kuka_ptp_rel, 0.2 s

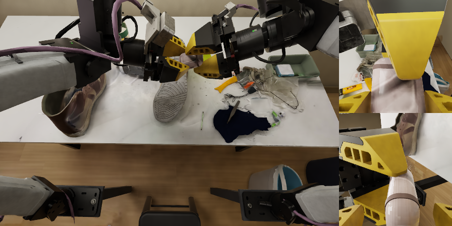R joints 19 96 81 -43 -61 37, 310 -49 250, -4 91 -40, -1 -41 -91, 60. L joints -29 96 66 6 58 20, 317 -23 243, 2 -98 -22, -100 -3 2, 45. Camera 57 2 542, 39 1 -92, 2 -100 -1

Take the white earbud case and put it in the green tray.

R: PTP_REL {A1 0.01, A2 0.01, A3 0.04, A4 0.06, A5 0.02, A6 0.10}
R: GRIP(59.4)
L: GRIP(41.3)
